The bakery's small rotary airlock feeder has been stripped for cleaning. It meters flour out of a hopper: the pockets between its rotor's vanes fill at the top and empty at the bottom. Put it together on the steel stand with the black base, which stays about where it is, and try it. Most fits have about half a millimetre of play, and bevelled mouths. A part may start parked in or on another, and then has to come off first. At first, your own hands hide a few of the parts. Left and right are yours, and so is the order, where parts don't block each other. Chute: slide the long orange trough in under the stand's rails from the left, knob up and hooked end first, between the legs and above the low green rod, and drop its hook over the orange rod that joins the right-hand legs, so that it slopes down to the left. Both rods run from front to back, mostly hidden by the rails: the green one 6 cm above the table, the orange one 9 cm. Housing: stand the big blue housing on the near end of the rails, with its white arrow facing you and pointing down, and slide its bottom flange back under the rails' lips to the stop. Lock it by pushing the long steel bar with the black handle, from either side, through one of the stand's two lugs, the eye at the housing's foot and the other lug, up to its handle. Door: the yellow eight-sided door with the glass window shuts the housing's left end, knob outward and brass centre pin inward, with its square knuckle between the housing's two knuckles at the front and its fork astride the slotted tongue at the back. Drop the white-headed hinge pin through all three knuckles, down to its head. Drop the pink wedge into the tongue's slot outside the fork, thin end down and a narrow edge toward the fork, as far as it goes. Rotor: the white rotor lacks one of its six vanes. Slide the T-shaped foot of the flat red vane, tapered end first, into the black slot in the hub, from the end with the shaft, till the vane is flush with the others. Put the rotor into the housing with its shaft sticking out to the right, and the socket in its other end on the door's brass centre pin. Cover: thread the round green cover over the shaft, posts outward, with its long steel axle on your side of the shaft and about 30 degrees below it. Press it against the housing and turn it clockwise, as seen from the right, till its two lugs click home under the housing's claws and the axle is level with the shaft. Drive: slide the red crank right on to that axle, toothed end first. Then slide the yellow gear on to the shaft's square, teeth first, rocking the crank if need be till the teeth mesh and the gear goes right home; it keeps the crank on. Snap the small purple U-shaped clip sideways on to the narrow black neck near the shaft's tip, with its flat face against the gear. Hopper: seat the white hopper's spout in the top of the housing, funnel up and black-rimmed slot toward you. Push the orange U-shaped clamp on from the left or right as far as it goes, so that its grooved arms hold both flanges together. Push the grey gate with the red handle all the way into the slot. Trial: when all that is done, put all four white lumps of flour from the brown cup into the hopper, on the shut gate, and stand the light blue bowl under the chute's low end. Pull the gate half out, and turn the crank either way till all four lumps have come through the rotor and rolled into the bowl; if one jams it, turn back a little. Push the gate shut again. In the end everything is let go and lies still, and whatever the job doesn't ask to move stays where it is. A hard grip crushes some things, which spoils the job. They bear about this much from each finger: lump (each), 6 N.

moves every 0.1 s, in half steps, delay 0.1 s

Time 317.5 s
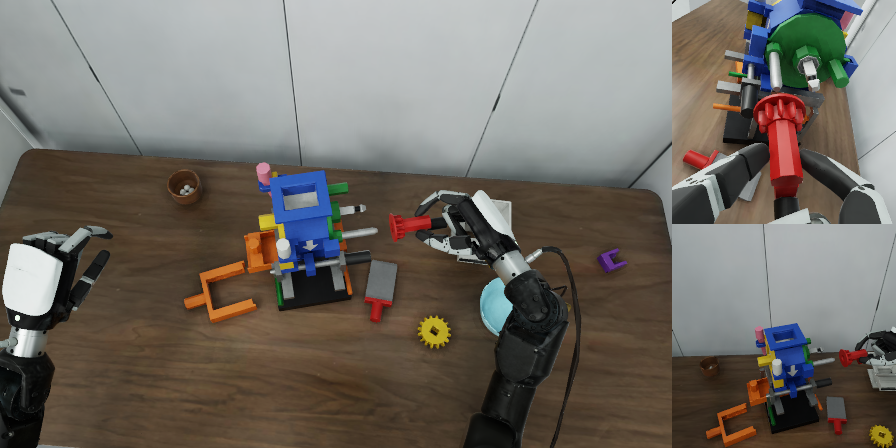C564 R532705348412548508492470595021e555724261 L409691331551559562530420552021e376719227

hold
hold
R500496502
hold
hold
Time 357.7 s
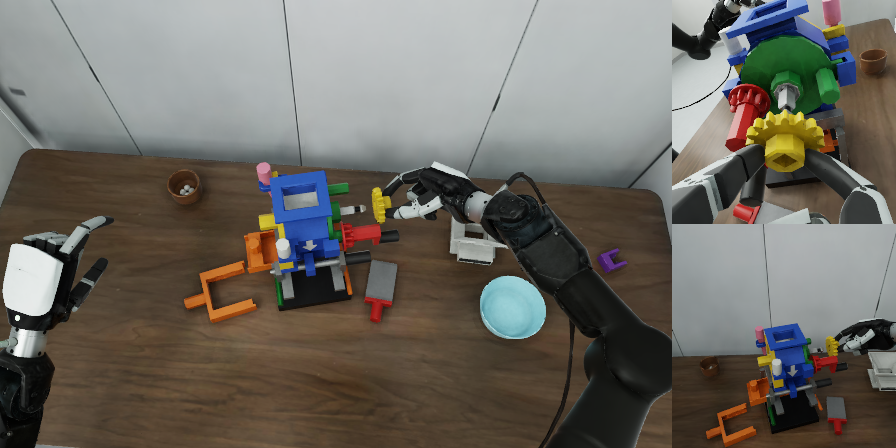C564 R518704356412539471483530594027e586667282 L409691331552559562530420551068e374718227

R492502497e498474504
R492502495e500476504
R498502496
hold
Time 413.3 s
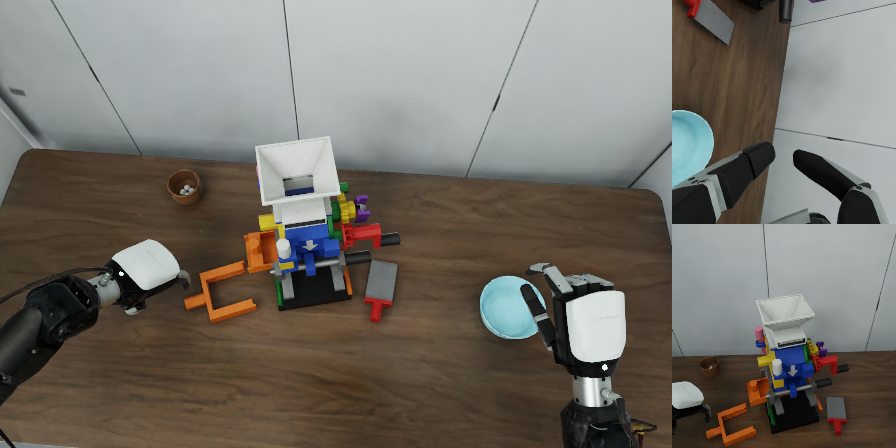C564 R568691318469556577489418556013e580724212 L417738325486596476579526555082e364696259

L502534498
L502536496
L502536498
L508524479500498498500
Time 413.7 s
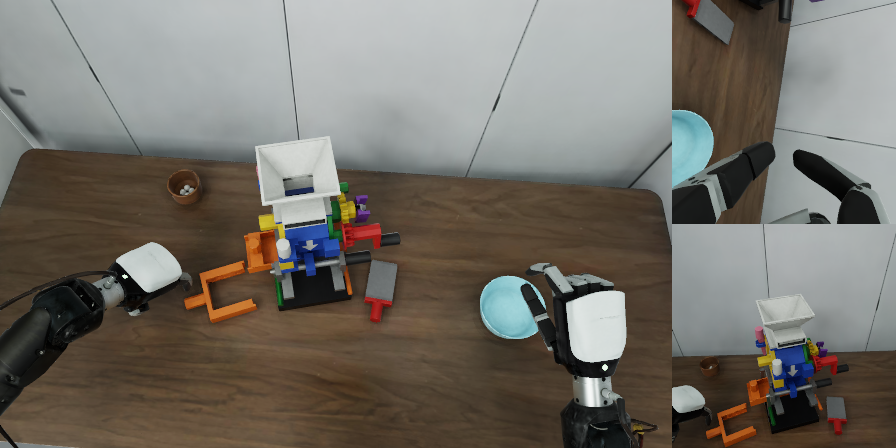C564 R568691318469556577489418556013e580724212 L417744326485596476579526555082e365698258

L513512461500496498500e490502475
L518506450500494498500e489502471
L516504450
L520504450498496500500
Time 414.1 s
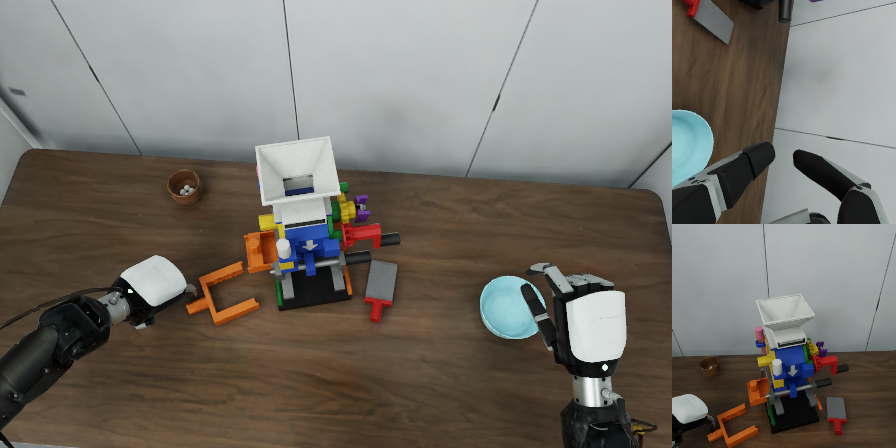C564 R568690318469556577489417555013e580724212 L420746320487596477578525557082e364700254

L522504452498494500500
L528504455498494500500
L534504457498496498500
L541504460500496498500
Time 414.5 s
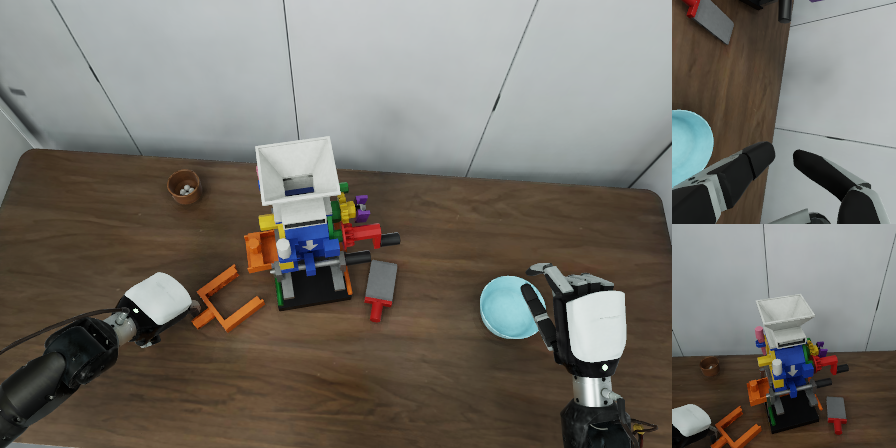C564 R568690318469556577489417555013e580724212 L423746312486596476575526560082e365703251

L543504462500494498500e533548483
L528484474e524532494
L513466487497500494500
L494452504
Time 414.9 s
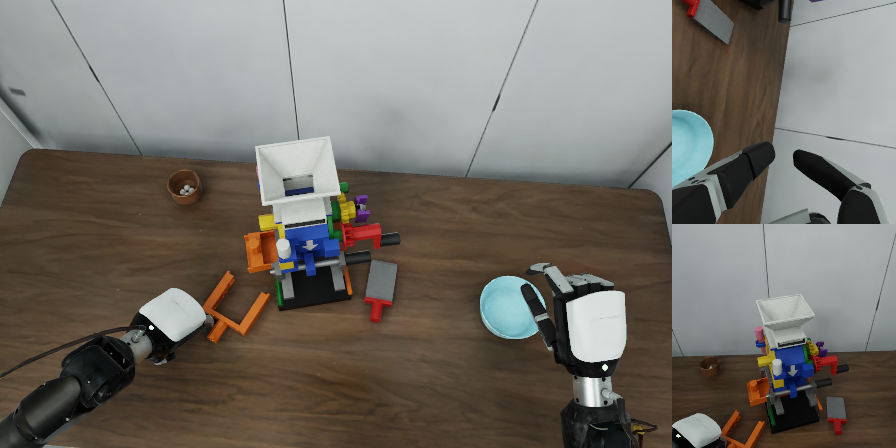C564 R568690318469556577489417555013e580724212 L429745306487596474575527561082e369708249

L491448511
L495464510
L499482508
L500496500
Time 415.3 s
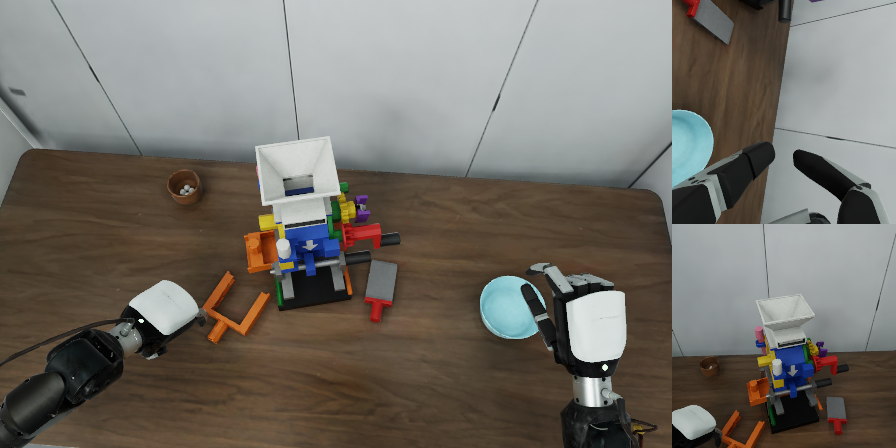C564 R568690318469556577489417555013e580724212 L428738307487596475575526561082e367705252

hold
hold
hold
hold
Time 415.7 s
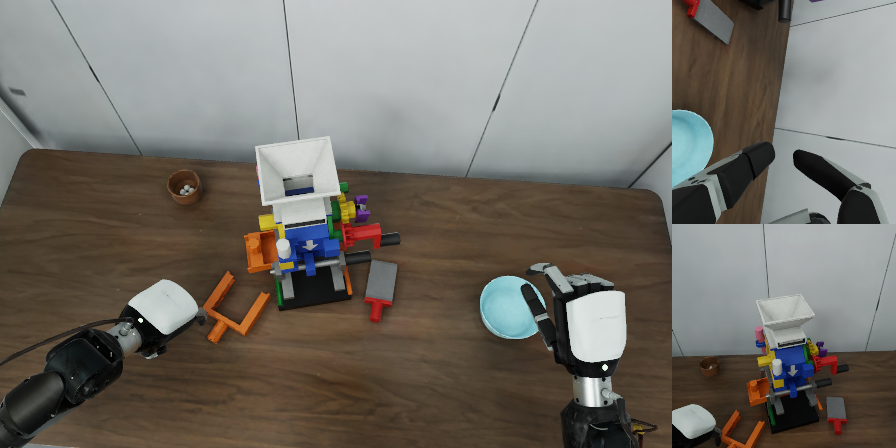C564 R568690318469556577489417555013e580724212 L428738307488596475574526562082e367705251

hold
L503496486514504497460
L503492470527508492460
L503494470531510491479
L500500480529510491500e500522408
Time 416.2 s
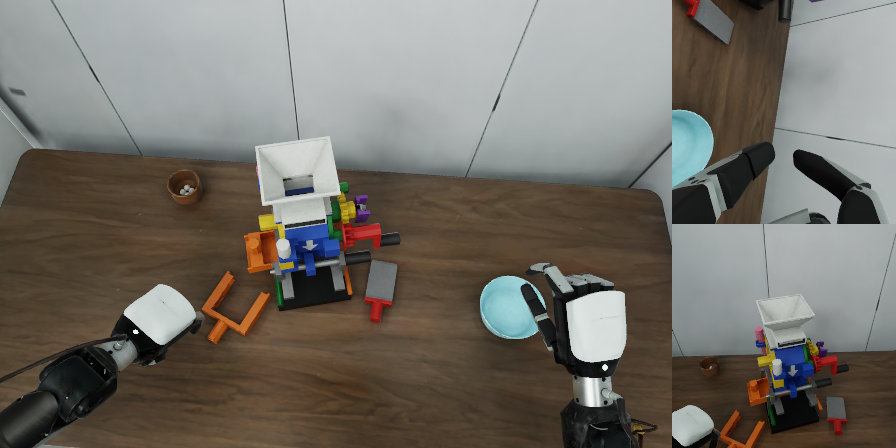C564 R568690318469556577489417555013e580724212 L429735305491599489577514562045e365706244

L501496494531510491500e507524415
L502494498531508491500
L502494498529508491500
L502492498530510493500
